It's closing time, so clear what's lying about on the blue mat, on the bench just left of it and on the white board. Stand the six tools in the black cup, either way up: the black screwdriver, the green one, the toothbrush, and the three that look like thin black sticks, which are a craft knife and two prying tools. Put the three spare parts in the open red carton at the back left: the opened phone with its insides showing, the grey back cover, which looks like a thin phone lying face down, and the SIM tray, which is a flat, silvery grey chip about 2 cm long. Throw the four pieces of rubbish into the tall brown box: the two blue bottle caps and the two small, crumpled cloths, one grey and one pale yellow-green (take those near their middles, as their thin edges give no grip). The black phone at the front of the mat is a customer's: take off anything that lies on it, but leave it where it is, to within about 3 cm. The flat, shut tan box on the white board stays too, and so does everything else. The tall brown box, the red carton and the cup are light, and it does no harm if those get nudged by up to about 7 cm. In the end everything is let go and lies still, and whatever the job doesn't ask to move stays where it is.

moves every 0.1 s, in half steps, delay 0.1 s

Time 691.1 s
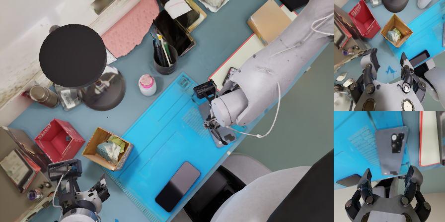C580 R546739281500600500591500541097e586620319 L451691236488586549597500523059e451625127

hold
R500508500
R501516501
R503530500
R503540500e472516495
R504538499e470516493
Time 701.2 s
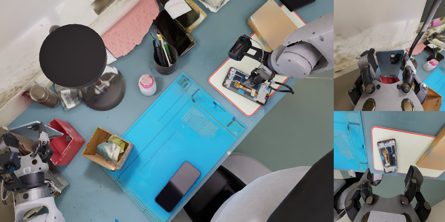C580 R572719318483598513560500580097e617586307 L413679270474511596596500526071e451645137

L497566500496492499490e514542511
L497560500496486496490
L496556499494484497490
L500554500493482499490
L499554499493480499490
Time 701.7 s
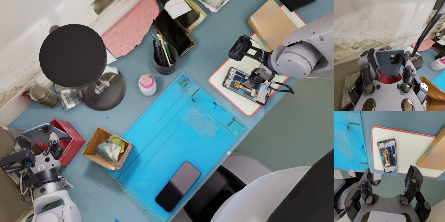C580 R572719318483598513560500580097e617586307 L411693269462515591592500539071e454653140

L503550500493478496490
L501548499493476496490
L506542500494476494490
L506540500494474494490
L504528501496482496490
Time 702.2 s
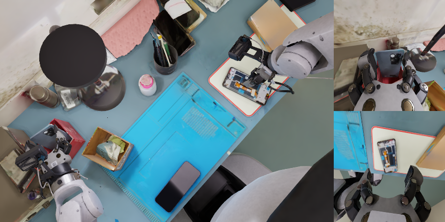C580 R572719318483598513560500580097e617586307 L410704268442522579581500559071e456660144

L506518503497490497490
L497506500499494499526
L501502501499500499526
L500500500500500500522
L499498501500500500506e507506498
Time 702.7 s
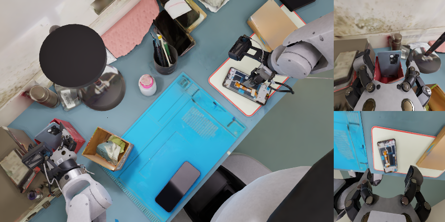C580 R572719318483598513560500580097e617586307 L411707269439524576578500562095e458663147

hold
hold
hold
hold
R500492494499500499500 L507492490
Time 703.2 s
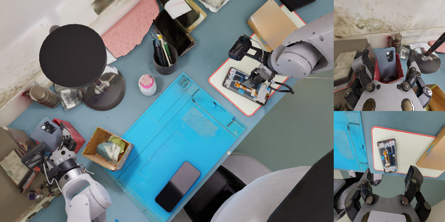C580 R572718318484598513560500580097e616586307 L412706268439524576578499562095e457660144

R498482487496498496500 L515484481
R497504475491490489500 L535474461487506490500
R495530468490484485500 L554466444473514479500
R503578486487482479500 L575454437461522477500
R506614508484480476500 L592452436453528474500
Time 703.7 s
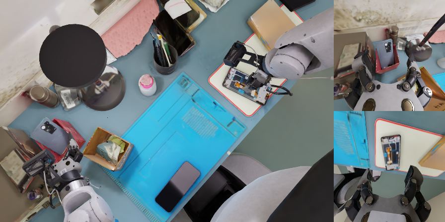C580 R571727314494600504550500586097e609590310 L426701256455551573585499553095e455648135

R509600508488488483500 L592450439452534475500
R508572500496496493500 L580450441453534479500e494430469
R506536494e499534513 L570452437454532484500e500450480
R504512496e507516504 L571456435455532487500
L550468451472522495500
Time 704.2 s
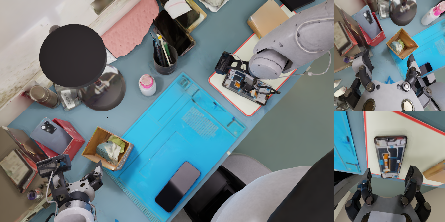C580 R572738315499600500547500588097e601601316 L447693239486584552596499527095e452633128

L532480473490510499500
L515494484
L503496497
L497498500
hold
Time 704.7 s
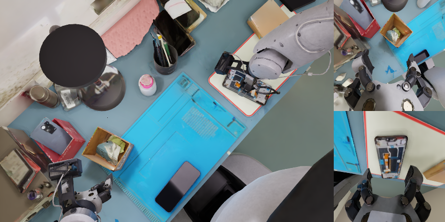C580 R572739315500600500547500588097e601603317 L451691236489587549597500523095e452629127

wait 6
R500508500
R500516500
R499528501
R499538501
R500538500
R501534499
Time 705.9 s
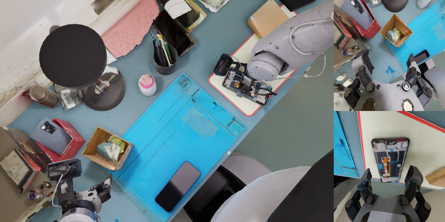C580 R572746315500600500548500588097e599607318 L451691236489587549597500523095e452629127

R499522499
R499514499
R497504500500500500460
R497500500500500500460
R497498500500500500460
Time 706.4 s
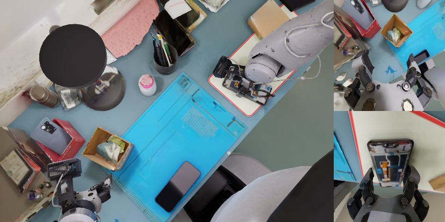C580 R572749315500600500548500588079e598611319 L451691236489587549597500523095e452629127

R500500500500500500460
R500500500500500500460
R500500500500500500460
R500490500
R500480500
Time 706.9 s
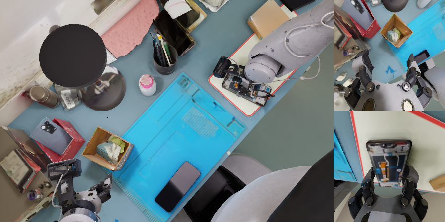C580 R572748315500600500548500588079e598609318 L451691236489587549597500523095e452629127

R494458497501502501490
R491442494501506501490
R453448471501528504490
R419460452503546506490
R391476431500550506490e506546511
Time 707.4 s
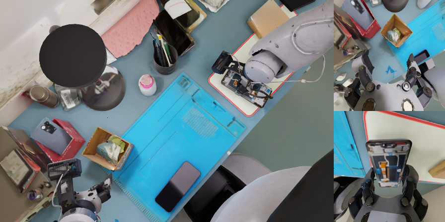C580 R561737309500600504568498573079e599608318 L451691236489587549597500523095e452629127

R389486425499552504490e489568514
R384494418497550506490
R386496423499546504490
R386498423497544503490
R386502423496542501490e402550486
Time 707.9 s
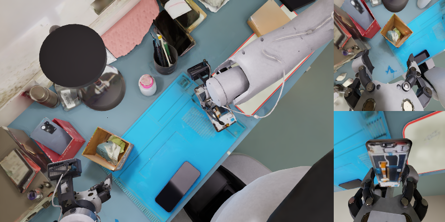C580 R536734293499600504592499538079e590621318 L451691236489587549597500523095e452629127

R384512424494538500490e384534473
R383518428497534500490
R413540446497526500490
R441558460497516500490
R474556481499508499490e454524472
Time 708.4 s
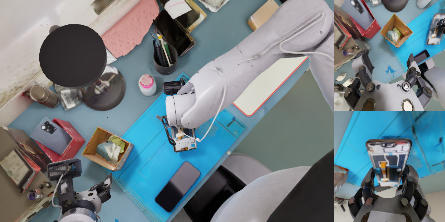C580 R513742279500600501600499510079e569631312 L451691236489587549597500523095e452629127

R490544490e469510481
R500526500
R500514500
R500506497499500501521
R500502500499500501521e489484495
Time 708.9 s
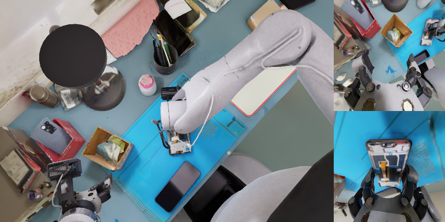C580 R511748278500600500600500509080e563634309 L451691236489587549597500523095e452629127

R501500501500500500518e487482496
R500496503
hold
hold
hold
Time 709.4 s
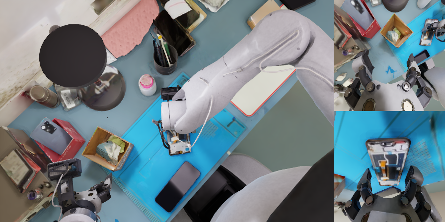C580 R512748278500600500600500509098e562631309 L451691236489587549597500523095e452630127

hold
R499488501
R499476501
R502454516510494501500 L510498510497502500500
R506438528518486504500 L519498518494502500500
R515428562530476507500 L546510553500504500500
R524428596538472506500e523412508 L568526580506506500500
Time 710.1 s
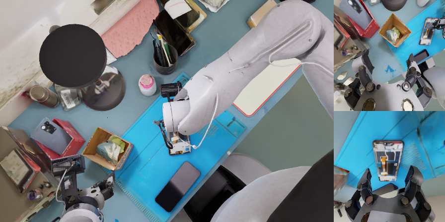C580 R513737284497599513598501519098e565622310 L454692240487588547597502523095e451636134

R530430610538474509500e535412509 L588542591507510498500
R530432616537474511500 L588552591507508498500
R533436615534476511500 L590560588503508497500
R534440614533478512500 L589564584500508497500e524578604
R536442613530478515500 L589564581494506497500e531568611
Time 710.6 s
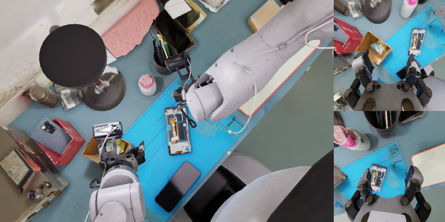C580 R520720313480589542590500543098e577605313 L475704263490585551599501517095e451655158

R537442611527480515500e578446503 L592568578487506496500
R538440613526482514500e581448497 L590568576479508496500
R537438614526480514500 L586568575473506496500
R537438614521482515500 L586570572465506496500
R539438615521484515500 L586574569456506496500
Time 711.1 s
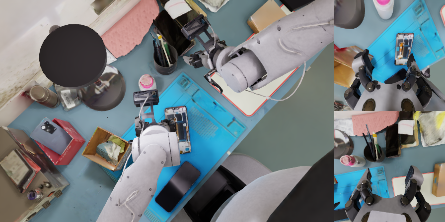C580 R527705340457573553578501562098e596594313 L497723281496595531599500513095e464664190

R534442614519488512500 L576574560452506495500
R534448608513490510500e566488489 L564574549452504495500e611458638
R525466580509496506500e549500495 L534554528470502499500e573462588
R519484555 L507530515490500504500
R507496521 L499514504
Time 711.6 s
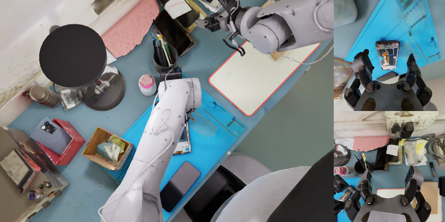C580 R533695362448564556573500568098e609590311 L510739290500600501600500510095e483660217

R504498510 L501504501
hold
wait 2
L499508501
L496514501
L496528499
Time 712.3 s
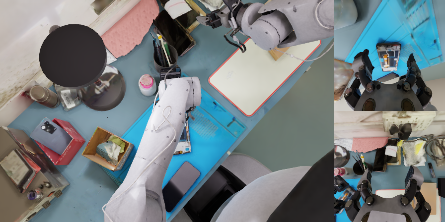C580 R533695363448564557573500568098e610590311 L509741291499600501600500509095e485660218

L496538499
L499538496e510498507
L499534496e509494508
L494520500
L496510501
